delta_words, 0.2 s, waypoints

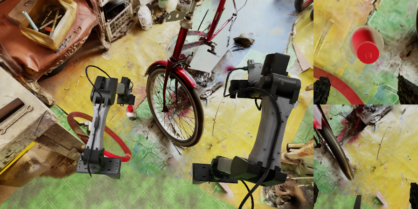R 346 626 384, 3 87 49, 100 -1 -4, 94. L -197 1147 597, 3 99 16, 100 -1 -9, 71. Camera 1424, 1 89 45, 100 -1 0

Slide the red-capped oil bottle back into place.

R right 0 L right 4 down 23 away 3 tipaway 0 close 1
